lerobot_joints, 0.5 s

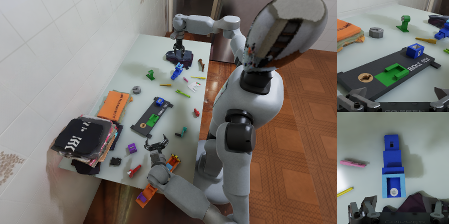R joints 24 25 -67 63 0 -15 -85, 490 -580 194, -1 -6 -100, 94 -33 1, 69. L joints 101 -40 -41 -113 -37 15 44, 372 169 146, 47 -78 -41, -81 -56 16, 102. Camera 134 540 1041, 21 -53 -82, -93 -38 0
{"right_j1.pos": 24.2, "right_j2.pos": 24.7, "right_j3.pos": -66.9, "right_j4.pos": 63.0, "right_j5.pos": 0.2, "right_j6.pos": -15.3, "right_j7.pos": -84.8, "right_grip.pos": 68, "left_j1.pos": 100.6, "left_j2.pos": -40.4, "left_j3.pos": -40.7, "left_j4.pos": -113.1, "left_j5.pos": -36.7, "left_j6.pos": 15.4, "left_j7.pos": 44.5, "left_grip.pos": 100}

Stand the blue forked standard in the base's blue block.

{"right_j1.pos": 20.0, "right_j2.pos": 27.3, "right_j3.pos": -72.6, "right_j4.pos": 64.2, "right_j5.pos": 5.8, "right_j6.pos": -17.5, "right_j7.pos": -75.5, "right_grip.pos": 67, "left_j1.pos": 100.6, "left_j2.pos": -40.4, "left_j3.pos": -40.7, "left_j4.pos": -113.1, "left_j5.pos": -36.7, "left_j6.pos": 15.4, "left_j7.pos": 44.5, "left_grip.pos": 100}
